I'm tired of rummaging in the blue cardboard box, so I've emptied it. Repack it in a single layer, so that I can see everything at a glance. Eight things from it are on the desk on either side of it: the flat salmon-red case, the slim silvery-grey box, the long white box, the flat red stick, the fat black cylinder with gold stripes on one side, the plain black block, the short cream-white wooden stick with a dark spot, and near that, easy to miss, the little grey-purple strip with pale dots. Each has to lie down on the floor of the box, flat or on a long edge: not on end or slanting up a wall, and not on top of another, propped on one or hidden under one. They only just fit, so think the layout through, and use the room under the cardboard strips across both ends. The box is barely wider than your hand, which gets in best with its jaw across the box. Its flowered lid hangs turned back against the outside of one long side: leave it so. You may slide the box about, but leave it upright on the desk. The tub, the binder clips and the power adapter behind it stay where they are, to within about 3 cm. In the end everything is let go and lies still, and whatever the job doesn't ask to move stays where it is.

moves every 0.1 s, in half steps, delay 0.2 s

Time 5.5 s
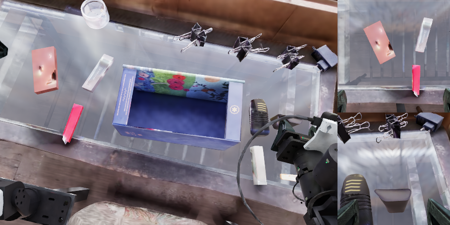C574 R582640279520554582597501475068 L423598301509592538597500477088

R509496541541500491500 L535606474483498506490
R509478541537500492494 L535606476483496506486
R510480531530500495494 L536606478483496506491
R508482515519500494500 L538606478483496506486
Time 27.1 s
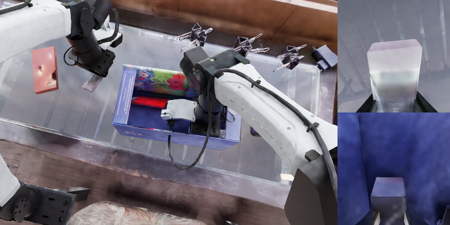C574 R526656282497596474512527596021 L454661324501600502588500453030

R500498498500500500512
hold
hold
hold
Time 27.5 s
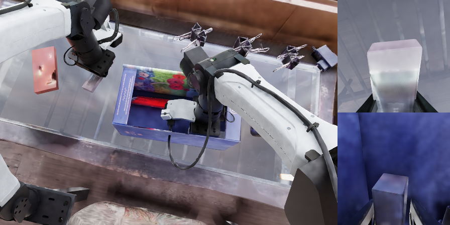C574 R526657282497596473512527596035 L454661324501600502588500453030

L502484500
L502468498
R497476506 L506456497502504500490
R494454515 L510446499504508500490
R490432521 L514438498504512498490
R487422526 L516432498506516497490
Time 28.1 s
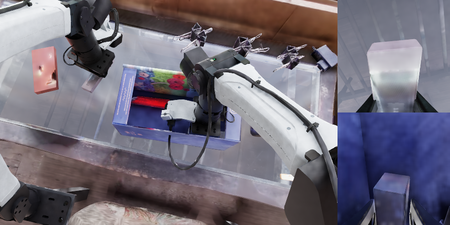C574 R526655282497596473512527595035 L453659323501600501588500453030

R496448519508500497500 L518426496508518497490
R503476512513500494500 L519422494508520497490
R508496513523500491484 L519424494508520497490
R509494527535502492484 L519426494508520497490
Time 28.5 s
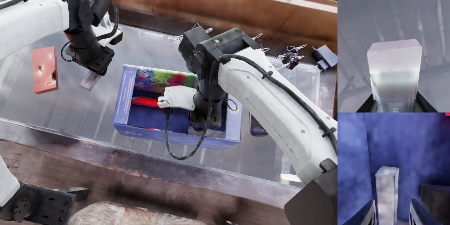C574 R524646286496597477512524596035 L454655323501600500586500449030

R500484536546502495478 L517434492508520497490
R495480541550502496486 L515436492508518497490
R492480537540502497494 L513444494508514497490
R492484533528502499500 L510452499507510495490
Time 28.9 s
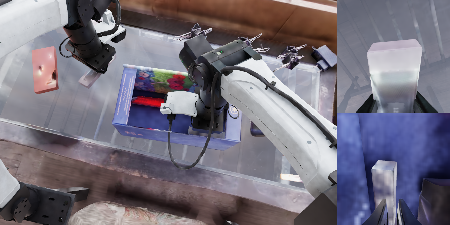C574 R526647286500599488512512599003 L456650322501600500582499443030

R493486531520502500500 L510456501507508495490
R495486525516502500500 L510458501508508497490
R496486519514502500500 L508460501508508497490
R496486517512502501500 L508460503510506497490
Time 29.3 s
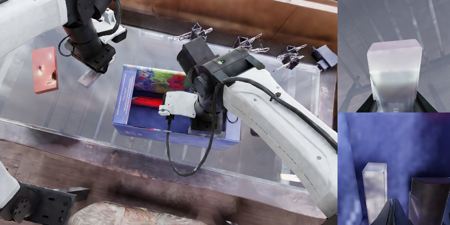C574 R526647288500600495512505599003 L456649322501600500581499441030

R497486512510502501500 L508466503508506497490
R497488508506502501500 L506476501506504497490
R498492504 L504490502
hold
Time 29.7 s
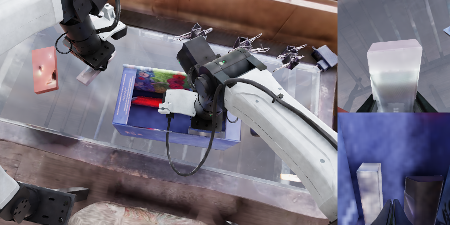C574 R526645289501600499513501599003 L457644322503600504579500439030

L500506498
L500506500
L500506500
L500506500
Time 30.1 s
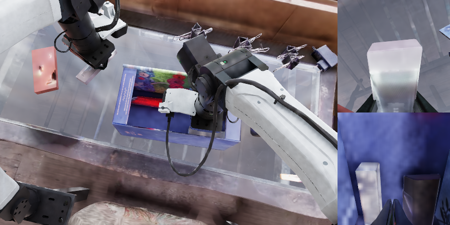C574 R526645290500600500514500599003 L457644322503600504579500439030

L500504500
L500504500
L500504500
L500504500
L500504500
L500504500
L500504500
L500504498
L500504498
L500504498
L498504498
L498504498
L498504498
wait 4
R500522500 L502496498500502500490
R502542500 L504488498500506500490
R506562497 L507482495500508500490
R511576491 L510476497502510500490
R511572493 L512470497502512500490
R510564497 L510464499504512498490
R508550497498500496506 L510460499504512498490
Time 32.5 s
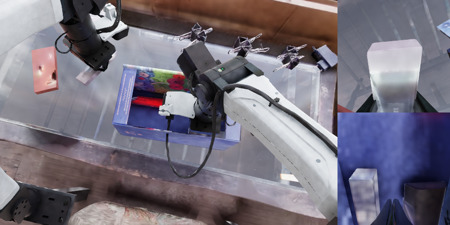C574 R526651289500600501514499599003 L458643321502600503577500436030

R507544493496498496506 L510458497504512498490
R511538489493498495517 L510454497504512498490
R512536485493500495515 L512454497504512498490
R514534484491500495525 L510452497506512497490
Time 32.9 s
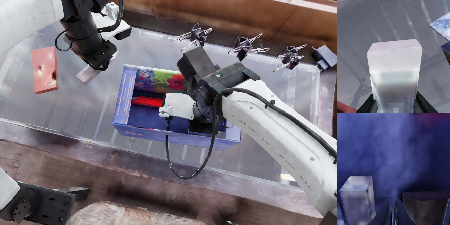C574 R525653290498600504514497599012 L459641321502600502574500433030

R514534482491500495517 L509452495506512497490
R512530485491500495529 L509452495506512497490
R512530485491500495520 L509448495506512497490
R515530486491500495511 L510446497506512497490
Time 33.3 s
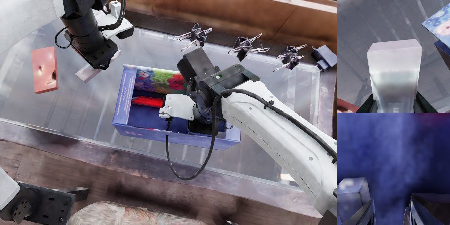C574 R525653289498600503514497599051 L460638320502600502570500429030

R515530490495500493500 L507446495506512497490
R513526490495500493500 L507448493506512497490
R511522493495500494500 L507450491506512497490
R511518493495500494484 L507448491506512497490
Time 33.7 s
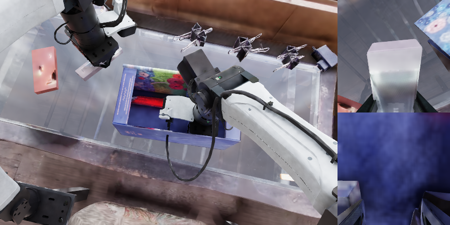C574 R526655289498600502513498599056 L462634320503600502567500426030

R509512491495500494484 L507446493508512497490
R499486494498498496491 L509444493507512495490
R488454503 L509444491507514495490
R485422510 L511444491507514495490
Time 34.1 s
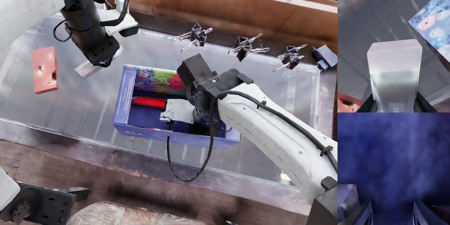C574 R527658288501600500513500599041 L463631319503600502564500423030

R480392518 L513444488507516495490
R484370518502510504500 L515444486507516495490
R493362509500520502500 L514444484507516495490
R505354493498542502505 L512442485507516495490
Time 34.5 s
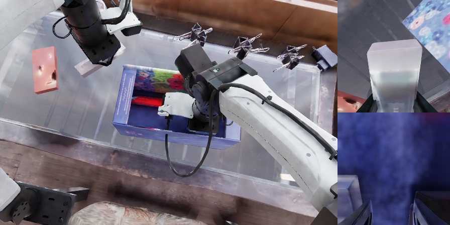C574 R525647292501600502513498599041 L465628318503600503558500419030

R514348484498560502505 L512442485507516495490
R538364482498574504508 L512442485507516495490
R560380483501580506505 L512444485507516495490
R599416489498584504507 L520444478509520495490
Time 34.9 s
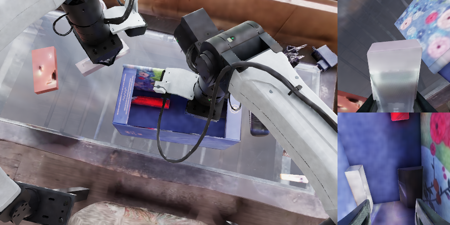C574 R524628293500600503533497594048 L467624317504600503553501415030

R623434498498584502500 L525446471509522493490
R632448507502584504506 L532446464509526493490
R632460507502580504500 L536446462511528493490
R619476505504578504506 L545450453509534493490
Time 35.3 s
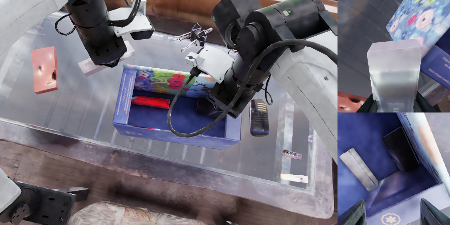C574 R543623294502600499569499573056 L471621313505600504544501410030

R605486504506578503505 L554454446509536493490
R579510505508576503507 L567464436507542493490
R557528510512576503500 L577472431506546495490
R532542512514570502505 L581484434506548495490
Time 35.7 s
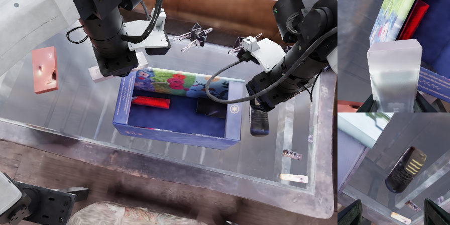C574 R564628293502600492593501536065 L482618304507600504523502403030

R514544519518566502500 L584492444506546495490
R503528526522554501500 L578510463504540496490
R499516528522544501500 L574522481504536498490
R499492530522532501500 L558526493504528498490
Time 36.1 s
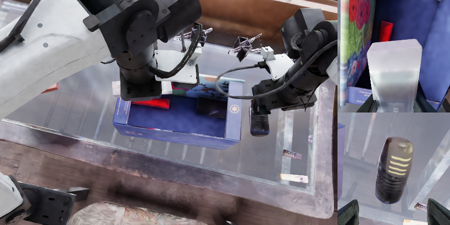C574 R568641291502600490600499509068 L494618294508600503500503400030

R499478526520520502500 L551518502504522496490
R499470522518514502500 L535504506505514493490
R500468516514508502500 L523496507505510493490
R499468512512506503500 L515492506503506494490
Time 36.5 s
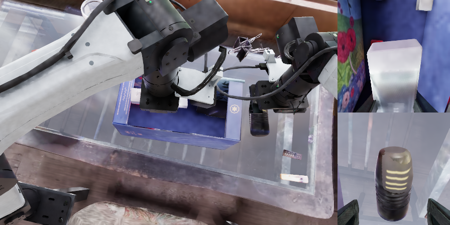C574 R567643292502600494600498501068 L500623293508600502490503401030

R499466510512506503500 L511492505504504496490
R499468510512504503500 L511492505
R499472510510504503500 L511492505
R499484506506502501500 L509492505
